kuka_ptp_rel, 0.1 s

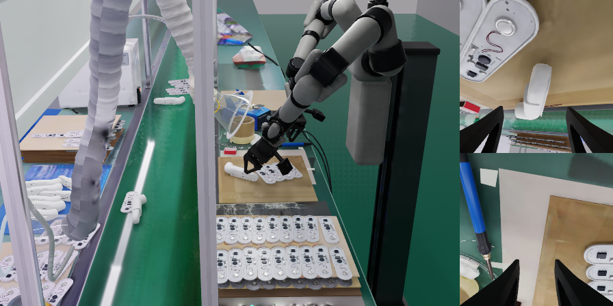R joints -53 79 -91 -138 -73 -28 -62, 206 -180 74, 9 -14 -99, -13 98 -15, 32. L joints -69 40 -105 -106 -88 -6 -23, 356 27 51, 40 -38 -84, 53 84 -13, 59. Camera 462 1735 823, -2 -92 -39, -100 2 0

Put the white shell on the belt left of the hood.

R: PTP_REL {A1 -0.07, A2 -0.02, A3 -0.08, A4 -0.02, A5 -0.01, A6 0.05, A7 -0.01}
R: GRIP(32.1)
L: GRIP(59.5)
